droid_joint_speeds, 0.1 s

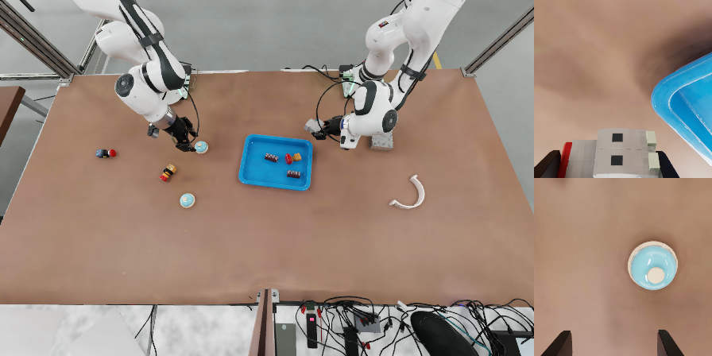R joints 31 -8 -4 -155 26 152 94, 369 -307 136, 1 25 -97, -100 -1 -2, 70. L joints 24 8 -51 -148 -40 131 -39, 283 255 106, -43 -42 -80, 71 -70 -1, 77. Camera 816 24 948, -33 -1 -94, 0 100 -1

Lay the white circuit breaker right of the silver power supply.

[-0.45, -0.17, -0.37, -0.18, -0.21, -0.14, -0.61, 0.20, 0.10, 0.10, 0.29, -0.19, 0.77, -0.04, 0.67, 0.59]
